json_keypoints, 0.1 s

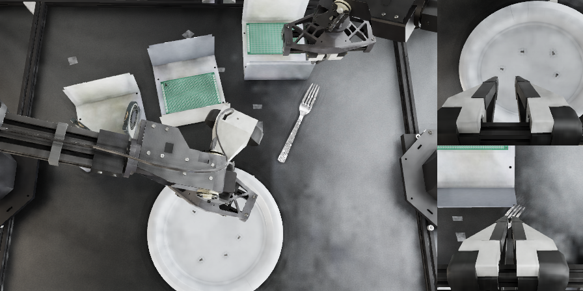R 219 -182 112, 8 -3 -100, 4 -100 3, 3. L -44 25 99, 5 5 -100, -40 -91 -7, 19. Camera -161 11 788, 29 -1 -96, 0 -100 1
{"right": {"points": [208.8, -178.6, 231.1, 218.3, -170.7, 111.2, 219.1, -193.8, 112.0]}, "left": {"points": [-49.7, 19.1, 218.4, -51.6, 7.1, 97.4, -35.7, 43.1, 100.0]}}

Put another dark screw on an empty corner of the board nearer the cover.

{"right": {"points": [252.8, -175.9, 231.4, 264.5, -166.9, 111.8, 264.9, -186.9, 112.1]}, "left": {"points": [-76.3, 0.5, 205.0, -82.8, -14.3, 84.5, -63.5, 20.4, 85.7]}}
